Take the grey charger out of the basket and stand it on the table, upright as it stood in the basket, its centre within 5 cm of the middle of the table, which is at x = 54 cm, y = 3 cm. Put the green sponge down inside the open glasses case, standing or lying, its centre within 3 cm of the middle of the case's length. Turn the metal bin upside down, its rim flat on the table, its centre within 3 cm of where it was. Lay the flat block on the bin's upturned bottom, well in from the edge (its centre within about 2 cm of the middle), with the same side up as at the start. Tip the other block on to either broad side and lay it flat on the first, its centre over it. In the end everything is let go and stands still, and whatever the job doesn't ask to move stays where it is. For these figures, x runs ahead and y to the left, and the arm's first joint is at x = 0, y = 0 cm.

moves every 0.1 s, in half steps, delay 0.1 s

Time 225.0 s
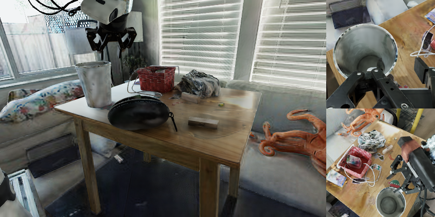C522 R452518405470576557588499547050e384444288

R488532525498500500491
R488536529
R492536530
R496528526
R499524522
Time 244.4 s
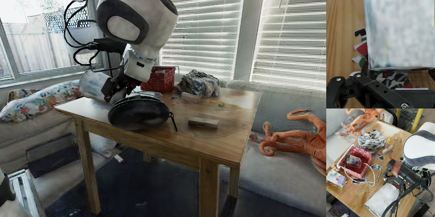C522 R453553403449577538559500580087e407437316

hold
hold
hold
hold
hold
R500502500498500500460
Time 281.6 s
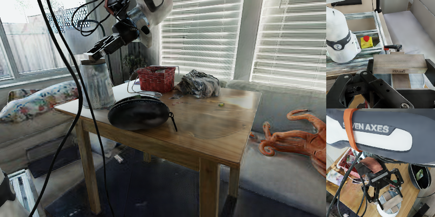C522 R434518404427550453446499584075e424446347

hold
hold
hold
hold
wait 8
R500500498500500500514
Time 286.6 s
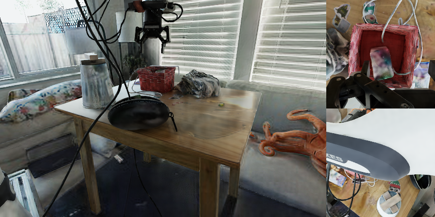C522 R484523451495598483404500530087e427453359

R533520520512478497500
R529520514510480497500
R525518512510482499500
R520514507510482499500
R516512505514480499500
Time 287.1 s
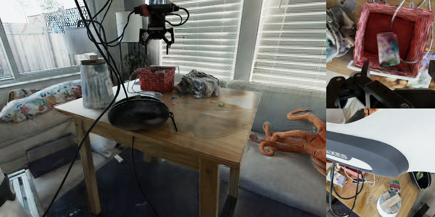C522 R489525455499600491402501521087e428453358

R512510503518476499500
R506508496514480501500
R501506492508486503500
R497506492504490504500
R494506496504492504500
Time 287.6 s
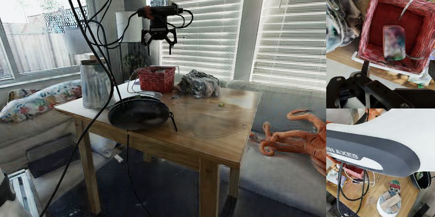C522 R491526456502600498401502514087e427451355

R496508498504492504500
R498508498504492504500
R500508498502494504500
R500504498
hold
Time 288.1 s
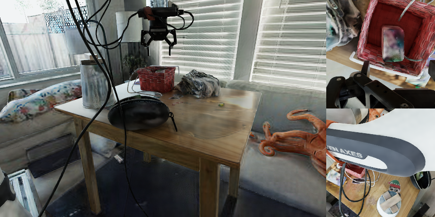C522 R491527456501600500401501511087e427450354

hold
hold
hold
hold
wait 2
R500514496500500500467
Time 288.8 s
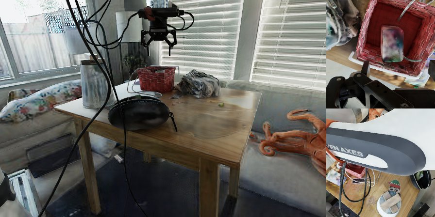C522 R491527456500600500401500510087e428450354

R501528490500498500467
R501542488500498500471
R501550488500498500480
R499552490500500500490
R499552492
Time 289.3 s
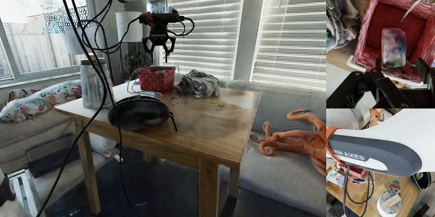C522 R491532455500600500400500510055e428450354

R498552494
R500552496
R500538498
R502536500
R504534502
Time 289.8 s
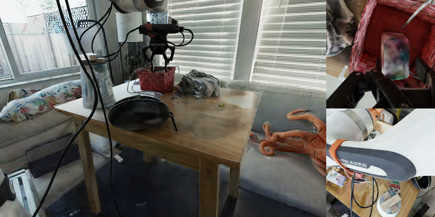C522 R490541454500600500400500510054e428450354

R504534502
R506528502
R506528504
R506526504
R506528506
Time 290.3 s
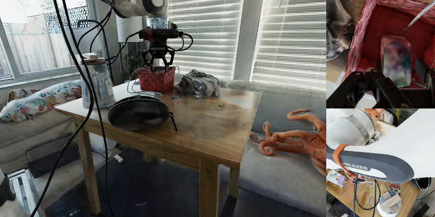C522 R490544454500600500400500510054e428451354

R506530506
R506530506
R506524506
R506518506
R508512507
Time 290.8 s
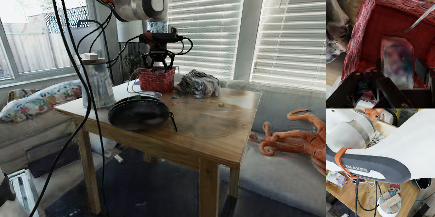C522 R490548454500600500400500510054e428451355

R508510507
R506508506
R506506504
R506502504
R506498504
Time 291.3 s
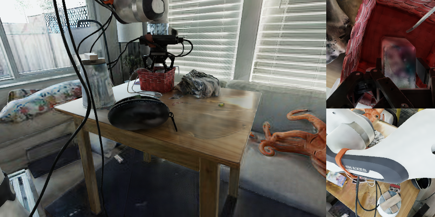C522 R490549454500600500400500510054e429452355

R504496504
R504496504
hold
hold
hold
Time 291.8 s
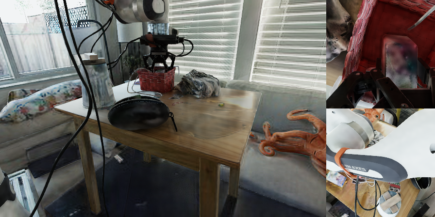C522 R491549455500600501400500510054e429452355

hold
hold
R498500496
R498498496
R498498496
R498498496
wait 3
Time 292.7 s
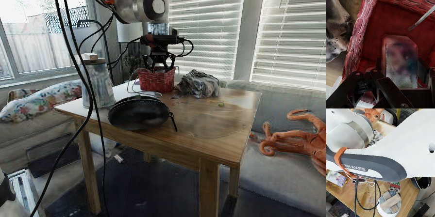C522 R491549454500600500400500510054e429452356

hold
R500498498500500500460
R500500498500500500460
R500500498500500500460
R500500500500500500460
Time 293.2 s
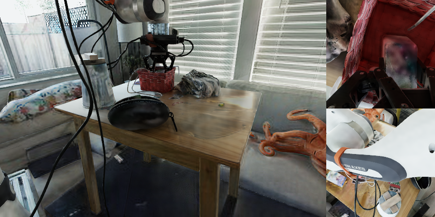C522 R491549454500600500400500510046e429452356

R500500500500500500460
R500500500500500500460
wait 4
R500472500
R500444500
R500406500
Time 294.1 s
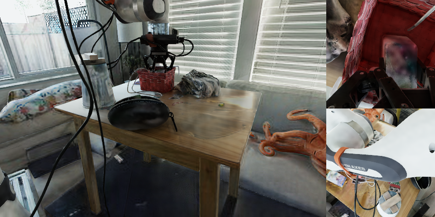C522 R491548454499600500400499510046e429452355

R500376502
R498358498502504498490
R498354496502510498490
R500356472502526498490
R503360450500540500490
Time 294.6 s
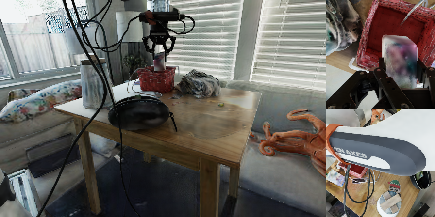C522 R491527454500600500401500512046e427449352

R507372420500550500490
R511382398502554500490
R509414394504550500490
R505442394504546500490
R499470396504544502490
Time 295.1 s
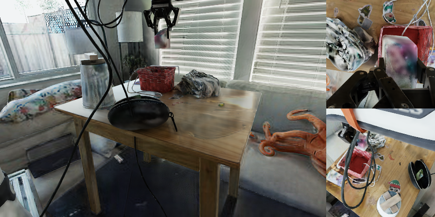C522 R495505439501600499407502538046e423444344

R489490425504532502490
R486518431504530502490
R486540433504530502490
R491556427504534500490
R494548445506528498490
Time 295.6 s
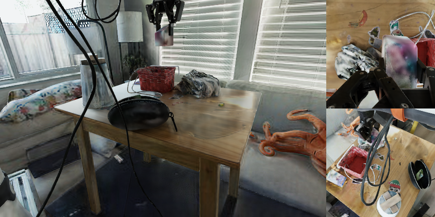C522 R497505424500600497416502555046e419441335

R493558453508526499490
R492568463508524497490
R492582463508524497490
R492570471508520497490
R492574475506518496490
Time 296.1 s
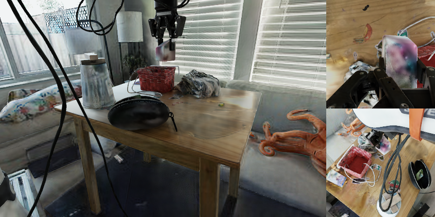C522 R498518415499600497425501566046e416439330

R491576481506518496490
R491584483506518496490
R493570488506516496490
R495572490506516496490
R496568494506514496490
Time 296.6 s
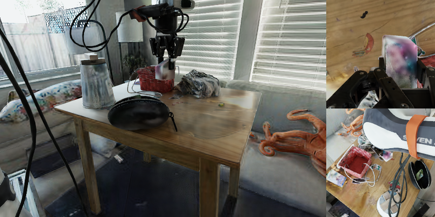C522 R497531412499600497430501571046e416439330

R498568496506514496490
R500564500506512496490
R502552502506512496490
R502542504506510496490
R502534504506508496490
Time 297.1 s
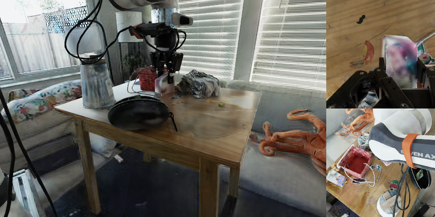C522 R496542410499600497433501574046e417439331

R502528504506508496490
R502526504506508498490
R502524506506508498490
R504524506506508498490
R504524506506506498490
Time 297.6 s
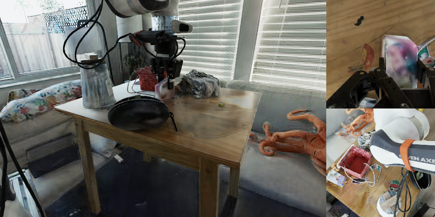C522 R496547410499600497434502575046e418439331

R502520506506506498490
R501514508506506498490
R501508508506506496490
R501506508506506496490
R499504508506506496490
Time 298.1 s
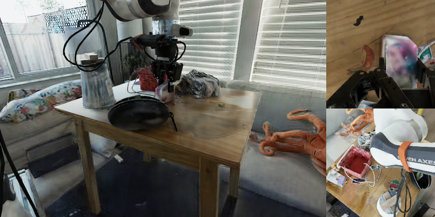C522 R497549410499600497434502575046e418440332

R500504506506506498490
R498504504504506498490
R496500504
R496500502
R494500500
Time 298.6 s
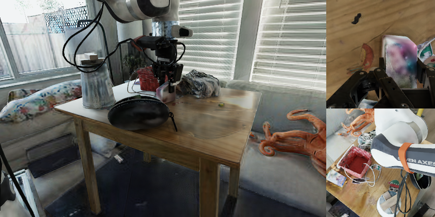C522 R497550411501600499436501577046e418440332

R494498500
R496498498
R496498498
hold
hold
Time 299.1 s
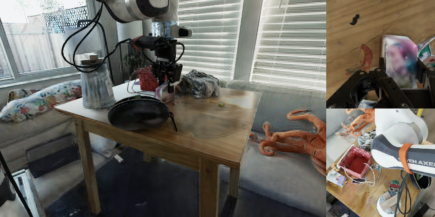C522 R497550411500600500437501577046e418440332

hold
hold
hold
R500498500500500500517
R500498500500500500517
R500498500500500500517
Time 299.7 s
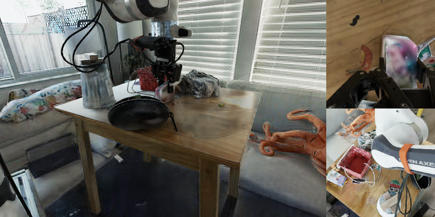C522 R497550411500600500437501577049e418440332

R500500500500500500512
hold
R500506500
R500506500
R500506500
R500504500
R502504500
hold
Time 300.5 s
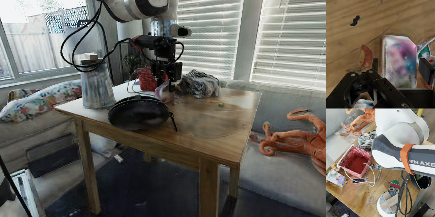C522 R496549411501600500437501577064e417439331

hold
R502482502
R502464502
R502426502
R502394502
R500370500
R498360500
R496378498
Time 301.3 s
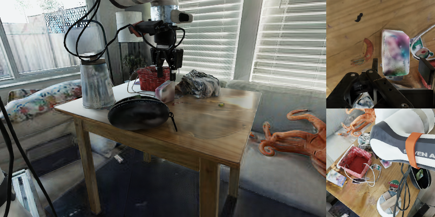C522 R497537411501600500437500577063e415439329

R498398500
R498436500
R500466500
R500486500
R500492500
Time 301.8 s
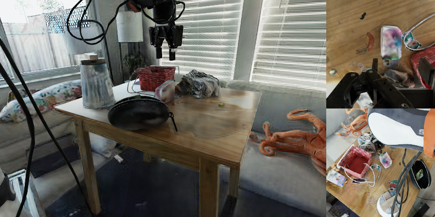C522 R497523411501600501437500577063e413438326

R500492500
R502492500
R504494502
R504498502
R504502502
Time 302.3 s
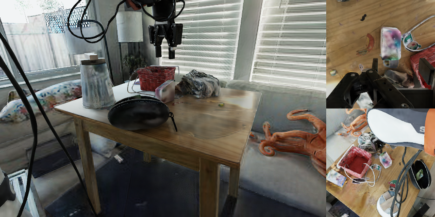C522 R496522411500600500437500577063e413438326

R504502500
R502502500
hold
hold
hold
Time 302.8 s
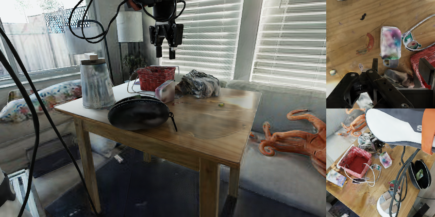C522 R497522412500600500436500577063e413438326

hold
hold
hold
hold
hold
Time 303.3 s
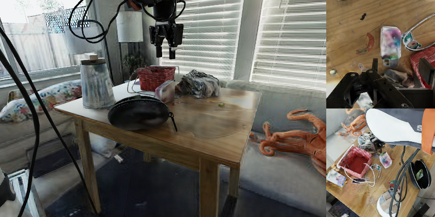C522 R497522412500600500437500577063e413438326

hold
hold
hold
hold
hold
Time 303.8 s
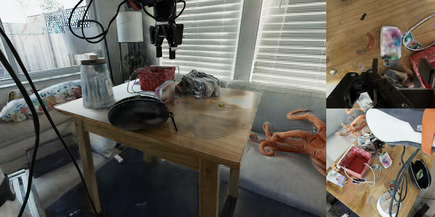C522 R497522412500600500437500577063e413438326

done
